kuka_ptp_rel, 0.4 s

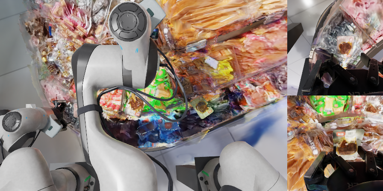R joints -53 -70 72 -126 63 117 3, 478 18 1215, 47 -2 -88, 8 100 2, 65. L joints -67 -63 133 -156 120 152 48, 302 366 814, 25 -23 -94, 97 0 26, 78. Camera 78 9 1852, 28 -1 -96, -4 -100 0

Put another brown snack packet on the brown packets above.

R: PTP_REL {A1 -1.57, A2 -0.15, A3 2.57, A4 0.56, A5 0.67, A6 3.14, A7 -0.49}
R: GRIP(63.8)
L: GRIP(78.2)
